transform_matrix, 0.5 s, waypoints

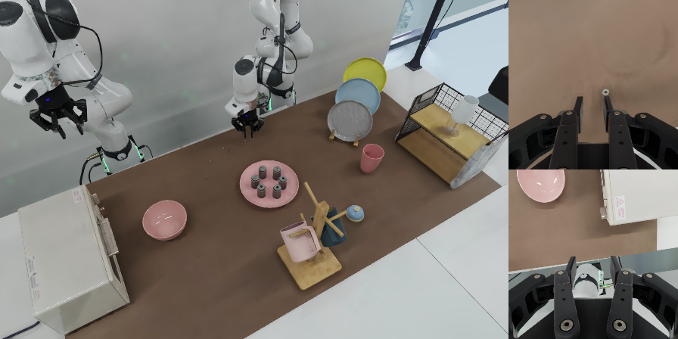R 318 -501 410, 0 0 -100, -16 -99 0, 44. L 239 97 37, -1 4 -100, -53 -85 -3, 25. Camera 1169 -395 1100, -55 31 -78, 49 87 0
right matrix: 0.987 -0.162 0.000 0.318 -0.162 -0.987 0.001 -0.501 -0.001 -0.001 -1.000 0.410; gripper: 0.044
left matrix: 0.851 -0.525 -0.012 0.239 -0.525 -0.850 0.040 0.097 -0.032 -0.028 -0.999 0.037; gripper: 0.025

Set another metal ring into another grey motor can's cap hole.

right matrix: 0.985 -0.175 -0.002 0.318 -0.175 -0.985 0.001 -0.501 -0.002 0.000 -1.000 0.410
left matrix: 0.851 -0.525 -0.002 0.235 -0.525 -0.851 0.002 0.082 -0.002 -0.001 -1.000 0.047
